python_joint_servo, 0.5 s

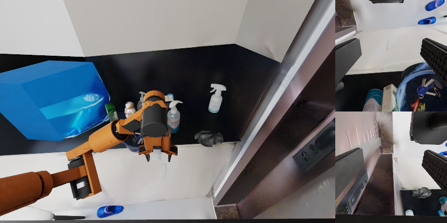R joints 81 109 -113 -117 22 -66 -31, 168 -472 397, -3 0 -100, 0 100 0, 73. L joints -128 -108 158 -101 -32 127 94, 372 31 125, 7 0 -100, 2 100 0, 72. Torso joints 30. Base. Camera 57 2 701, 71 -1 -70, -1 -100 1
right.servo_j([1.421, 1.895, -1.970, -2.037, 0.382, -1.147, -0.548])
right.gripper.move(0.073)
left.servo_j([-2.241, -1.891, 2.752, -1.761, -0.559, 2.211, 1.644])
left.gripper.move(0.072)
torso.move(0.030)
base.move(0.000, 0.000, 0.000)

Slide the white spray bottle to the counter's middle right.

base.move(0.024, 0.007, 0.019)
